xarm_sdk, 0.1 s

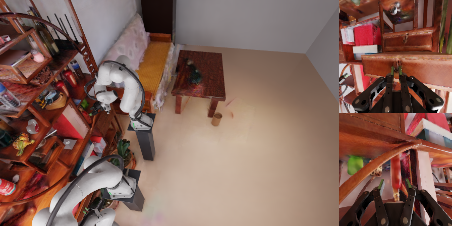R 433 -270 284, 78 28 -56, -34 94 0, 69. L 205 494 49, 93 -30 -24, 31 95 1, 17. Camera -463 607 1499, 9 -62 -78, -99 -15 0
right.set_servo_cartesian([432.7, -270.1, 284.2, -179.8, 55.9, -160.2])
right.set_gripper_position(642)
left.set_servo_cartesian([204.9, 494.3, 49.1, 177.8, 76.3, 160.0])
left.set_gripper_position(164)

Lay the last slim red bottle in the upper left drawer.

right.set_servo_cartesian([423.7, -271.9, 276.0, -180.0, 54.9, -160.1])
right.set_gripper_position(645)
left.set_servo_cartesian([183.6, 492.5, 49.2, 178.7, 76.2, 160.5])
left.set_gripper_position(1)
